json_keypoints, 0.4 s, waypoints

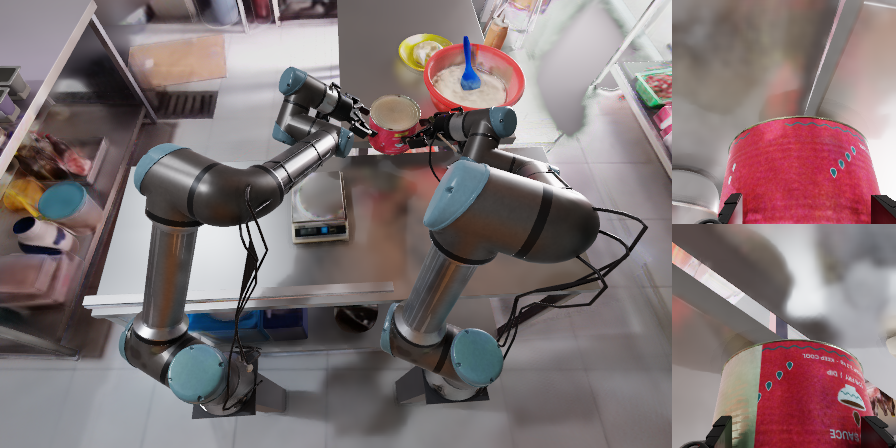R 667 -263 192, 53 55 -65, -72 70 0, 88. L 707 -147 193, 9 -76 -65, 99 12 -1, 88. Camera -113 -4 1056, 48 -1 -88, -5 -100 -2
{"right": {"points": [603.5, -328.9, 269.4, 706.0, -301.0, 191.9, 629.0, -225.9, 191.7]}, "left": {"points": [696.7, -56.3, 270.6, 760.3, -140.9, 192.6, 653.5, -153.5, 193.3]}}

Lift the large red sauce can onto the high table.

{"right": {"points": [635.1, -314.6, 269.8, 738.4, -286.1, 193.5, 661.4, -211.0, 193.2]}, "left": {"points": [727.8, -52.2, 274.4, 790.4, -138.6, 197.6, 683.7, -149.3, 197.6]}}
